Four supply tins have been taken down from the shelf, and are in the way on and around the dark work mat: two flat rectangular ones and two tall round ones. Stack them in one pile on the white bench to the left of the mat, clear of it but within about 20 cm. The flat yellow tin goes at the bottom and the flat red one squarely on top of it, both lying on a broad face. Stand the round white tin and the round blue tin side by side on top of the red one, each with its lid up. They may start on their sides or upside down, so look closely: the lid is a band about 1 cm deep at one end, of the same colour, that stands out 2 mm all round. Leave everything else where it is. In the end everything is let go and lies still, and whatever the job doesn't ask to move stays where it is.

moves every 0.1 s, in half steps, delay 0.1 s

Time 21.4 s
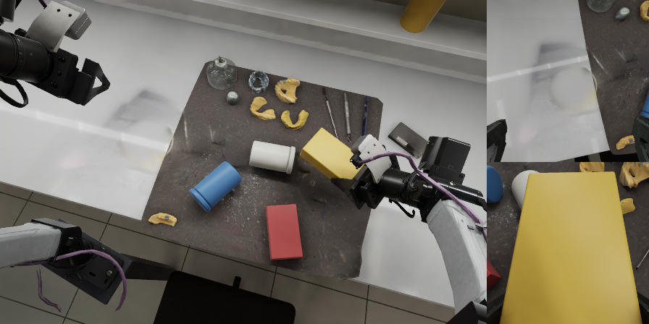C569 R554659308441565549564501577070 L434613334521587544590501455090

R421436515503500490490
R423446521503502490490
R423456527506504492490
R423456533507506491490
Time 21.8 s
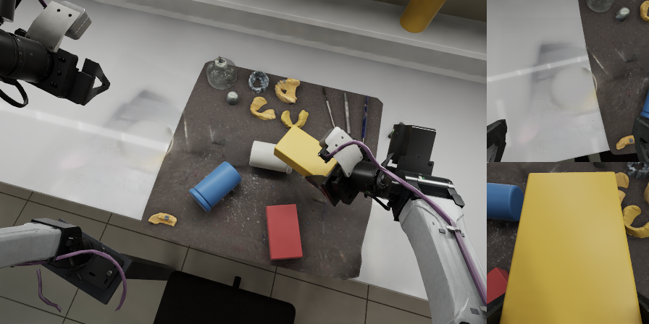C569 R539655307443570544562502578070 L434613334521587544590501455090

R425454541511506494490
R425450547515506495490
R424446554520506497490
R422452557520508497490
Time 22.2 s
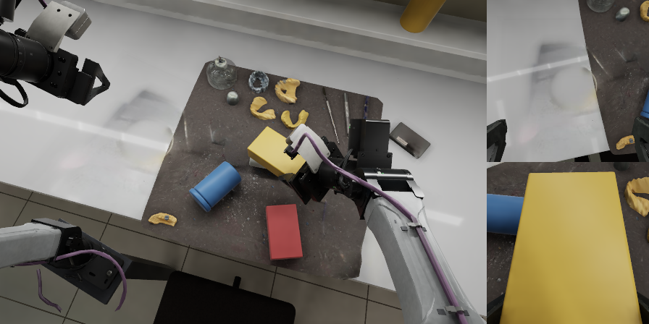C569 R526655309446574541562502578070 L434613334521587544590501455090

R420458556521508499490
R419462558522508501490
R417468559520508502490
R417474559520508503490
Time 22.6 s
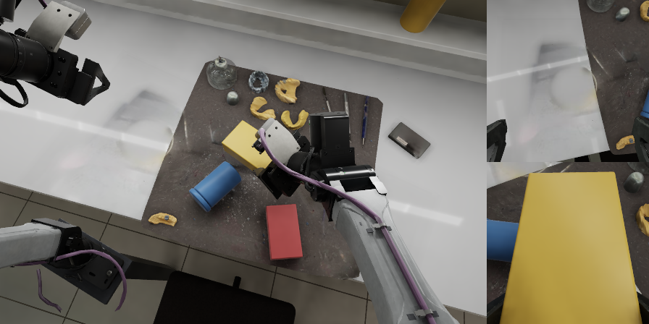C569 R512653311448574543563499578070 L434613334521587544590501455090

R414476558520508503490
R414476556521508505490
R410474557522508507490
R408470558522510509490
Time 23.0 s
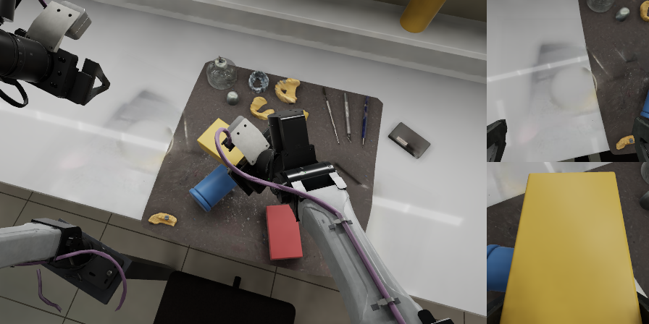C569 R499655313449574544564498577070 L434613334521587544590501455090

R407472556522510509490
R407472554522510509490
R407472554523510511490
R407472554524510513490
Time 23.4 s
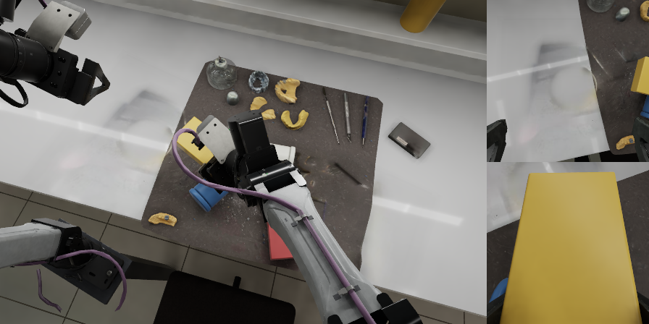C569 R485657314450574546565497576070 L434613334521587544590501455090

R405470555524510513490
R403468555524510515490
R399466557525510517490
R398464555525510517490
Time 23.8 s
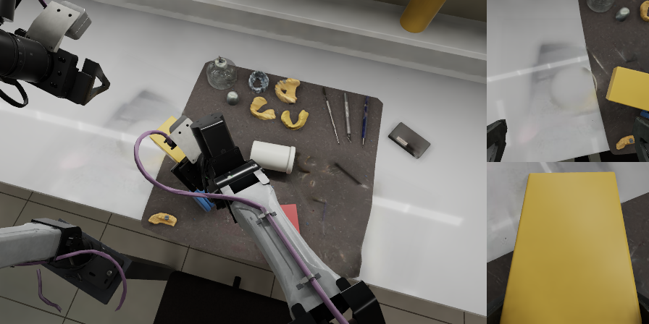C569 R471659316450572548567497575070 L434613334521587544590501455090

R398464553523510517490
R400462552524510519490
R399462550524510519490
R400462548524510519490
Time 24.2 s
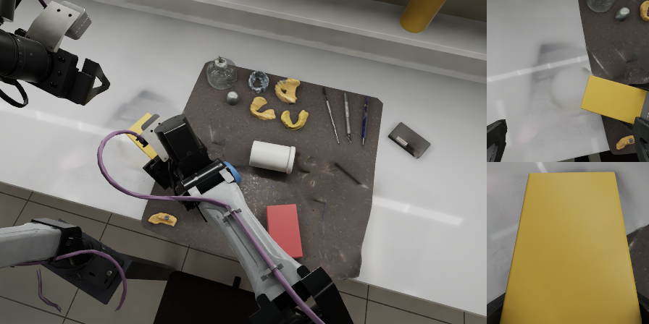C569 R457661319449569551568497573070 L434613334521587544590501455090

R397464545522508522490
R398464540522508522490
R398468536521508522490
R399472531521510522490
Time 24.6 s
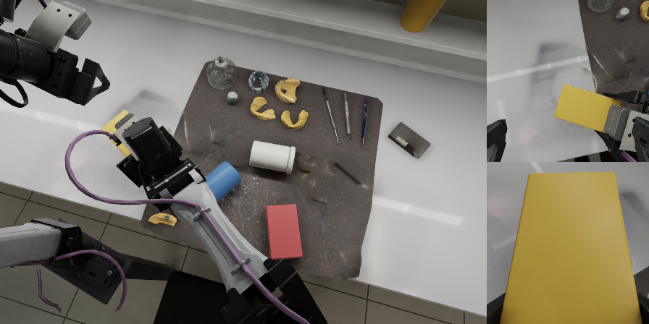C569 R443662320446565553569498572070 L434613334521587544590501455090

R400482524519510523490
R405492520519510523490
R430514523517508519490
R450528528517508519490
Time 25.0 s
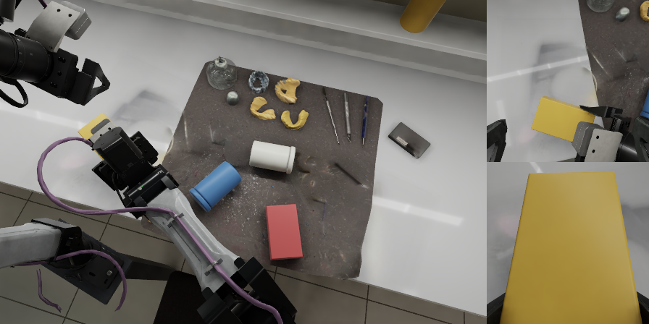C569 R429668319444563554570500572070 L434613334521587544590501455090

R471530533518508515490
R478524535518508515490
R489520529515506512490
R493518524511506507490
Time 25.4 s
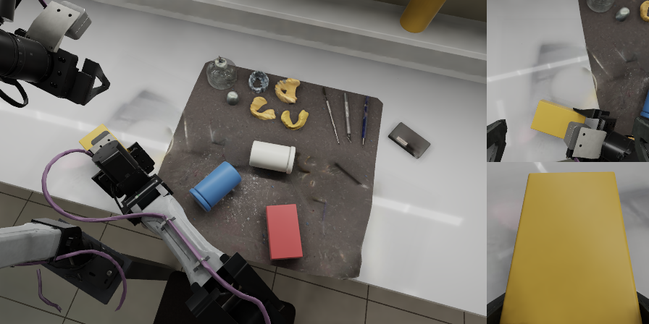C569 R427678318444563554570501571070 L434613334521587544590501455090

R495512521510504505490
R496510518508504506490
R498508518508504506490
R497508516508504504490
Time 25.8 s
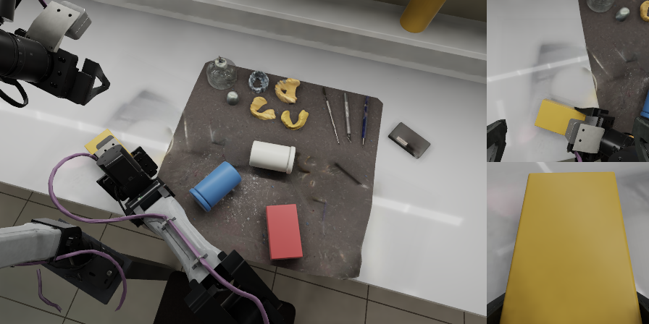C569 R428682318446565553571501571070 L434613334521587544590501455090

R497508516508504504490
R496506518508504504490
R496504518508504504490
R497508516508504504490
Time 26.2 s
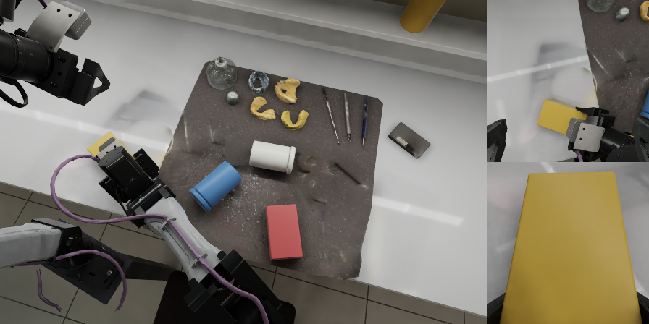C569 R429684317447567552571501571070 L434613334521587544590501455090

R497508516508504504490
R497510516508504504490
R497510516508504504490
R497510516508504504490
R497508516508504504490
R497510516508504504490
R499508515507504502490
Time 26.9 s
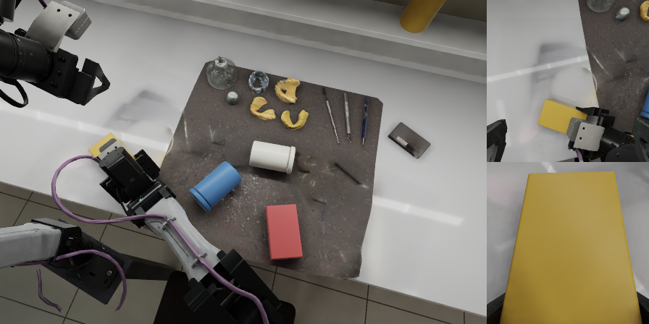C569 R429685317447566552571501571070 L434613334521587544590501455090

R500506513505504502490
R501504508
R502504506
R503504503
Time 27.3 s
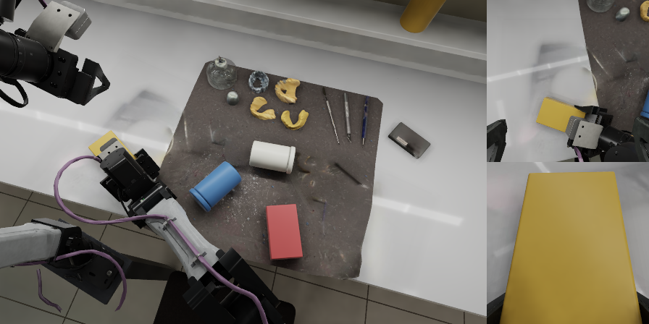C569 R428685319447565555572501570070 L434613334521587544590501455090

R503502501
R501502502
hold
R503502501499500498520
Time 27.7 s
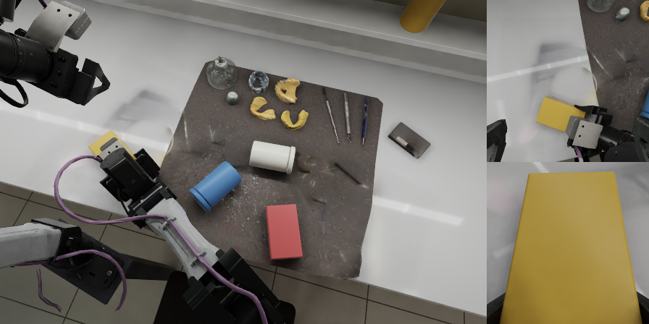C569 R428685319447564555572501569070 L434613334521587544590501455090

R503502501499500498520
R502502499499500498515
R497496499
R497494499
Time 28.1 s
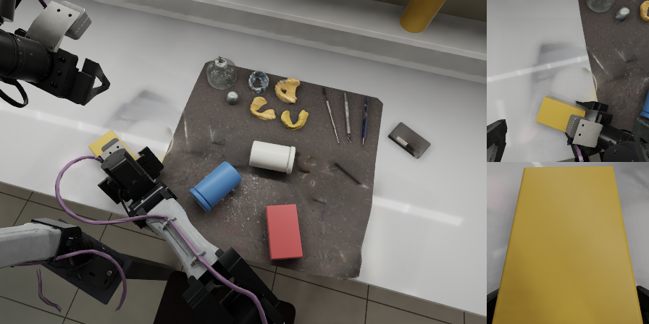C569 R429687319448565555573500569088 L434613334521587544590501455090

R497494499
R507486489
R514478480
R522468473
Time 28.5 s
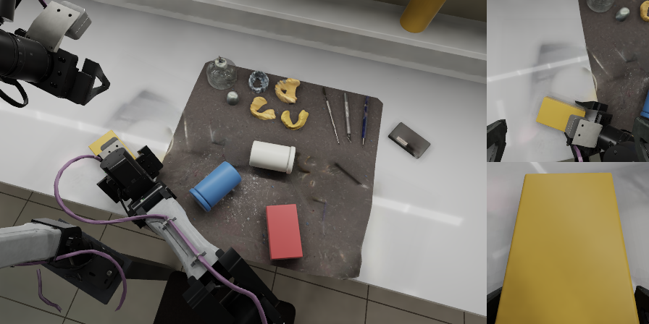C569 R429687319447564556573500569088 L434613334521587544590501455090

R525450470
R524438471
R522424473
R525400468505498507500
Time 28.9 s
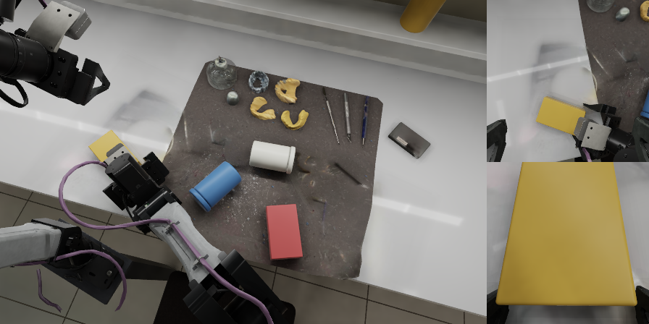C569 R434686314450569553573500569088 L434613334521587544590501455090

R532380463507498508500
R540362456508498510500
R545354452510500509500
R551374452510504509500
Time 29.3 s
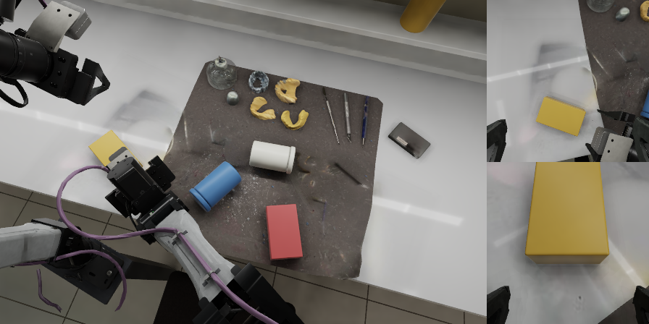C569 R441673307450569553573500569088 L434613334521587544590501455090

R556400455507508508500
R565430456504514505500
R570448458502518506500
R575452459502522506500
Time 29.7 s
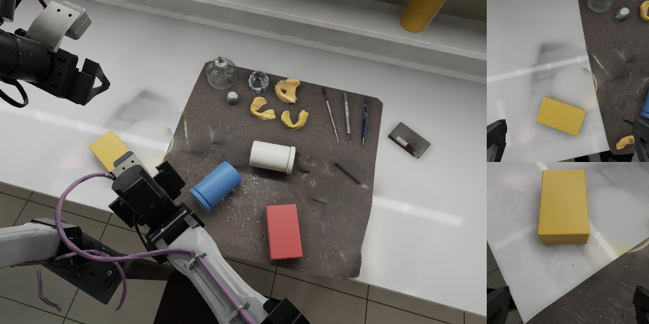C569 R450664299453569555575499566088 L434613334521587544590501455090

R577450460505524507500
R577448465505524509500
R579450464506524511500
R579456466506524511500
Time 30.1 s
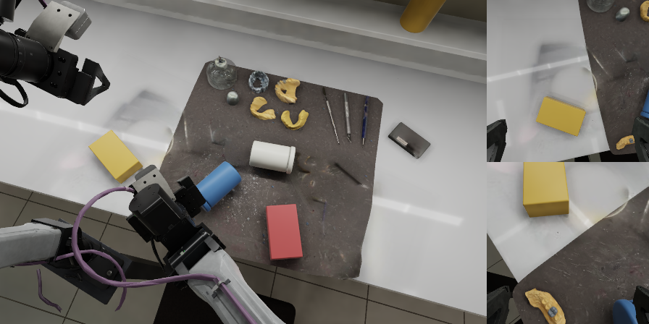C569 R462662292459570559581499558088 L434613334521587544590501455090

R579464464507524508500
R578468462507524508500
R577472460507522508500
R580474461507522508500
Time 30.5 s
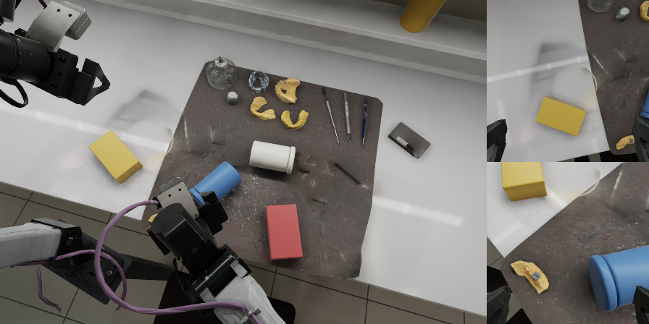C569 R475661285465570563587498550088 L434613334521587544590501455090

R580476463507522508500
R578478462507522508500
R579480460507522508500
R579484460505522509500
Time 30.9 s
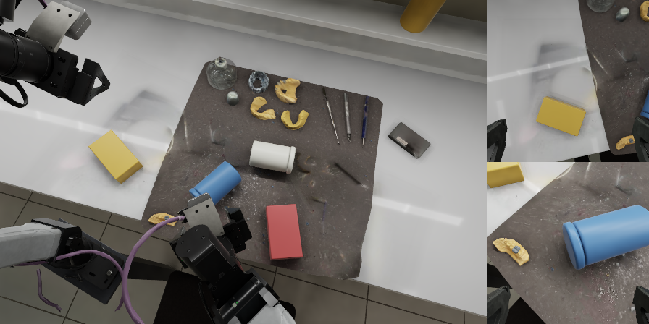C569 R487660278471569566591498542088 L434613334521587544590501455090

R582488461505522509500
R580492461505522507500
R580498457506520504500
R580502455506520504500
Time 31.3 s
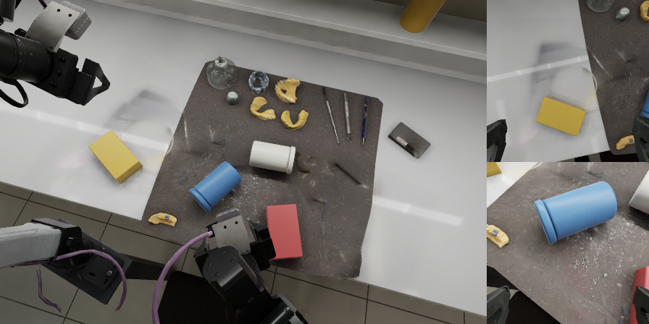C569 R499660272476567570594499533088 L434613334521587544590501455090

R583506454504522505500
R583510454503522503500
R583516454503524503500
R583524452501524502500
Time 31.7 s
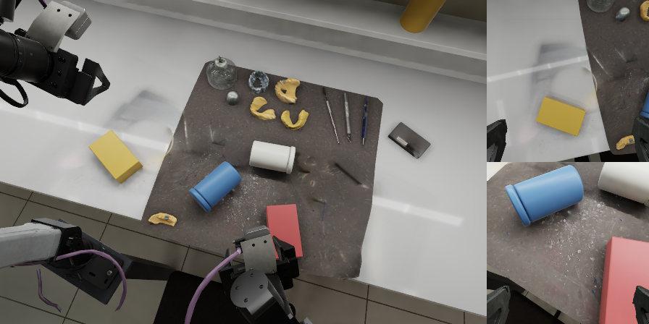C569 R510661266482565573597499525088 L434613334521587544590501455090

R581528453501524502500
R560522466500518500500
R552526473500516500500
R547532482500516500500
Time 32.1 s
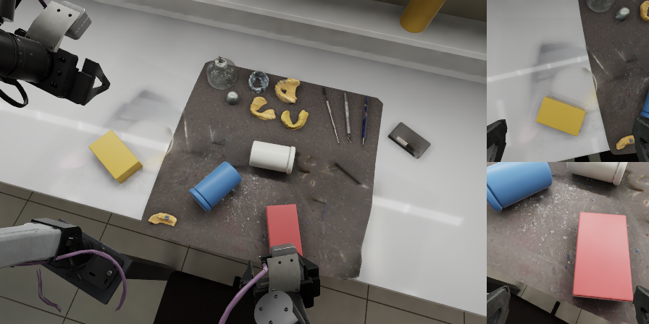C569 R520664261488565575599499516088 L434613334521587544590501455090

R548536481501516502500
R535524486503512503500
R523514498506508506500
R513510506508506506500
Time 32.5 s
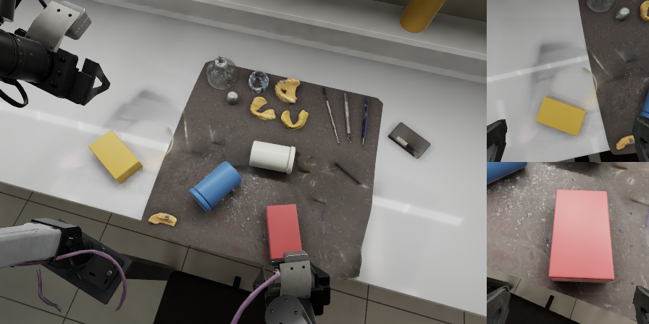C569 R526669258494567574599498511088 L434613334521587544590501455090

R510514509506506504500
R506516506506502504500
R506514506506502504500
R506514504506502504500
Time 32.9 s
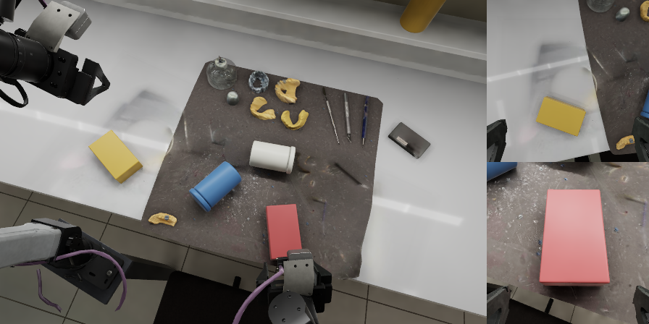C569 R528672260496566575600498507088 L434613334521587544590501455090

R502514506
R501510502
R500504500504498505500
R499500496504498505500
